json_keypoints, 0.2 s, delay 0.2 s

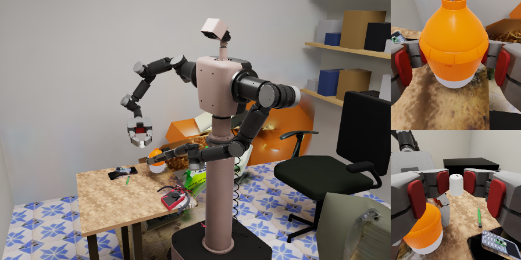R 342 -265 190, 33 93 -18, 94 -34 -2, 22. L 264 -266 69, 8 -87 -50, -100 -7 -3, 73. Base. Camera 1025 1386 912, -50 -80 -34, -85 53 0
{"right": {"points": [301.9, -375.7, 212.4, 322.3, -257.5, 190.7, 361.4, -271.7, 190.1]}, "left": {"points": [254.9, -162.3, 128.5, 218.0, -269.6, 67.8, 310.6, -262.6, 70.4]}, "base": [0.0, 0.0, 0.000]}

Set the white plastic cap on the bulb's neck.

{"right": {"points": [259.5, -369.1, 222.5, 241.6, -251.7, 195.8, 282.9, -252.9, 194.6]}, "left": {"points": [254.4, -162.7, 129.2, 218.1, -269.8, 68.3, 309.4, -263.1, 70.9]}, "base": [0.0, 0.0, 0.002]}
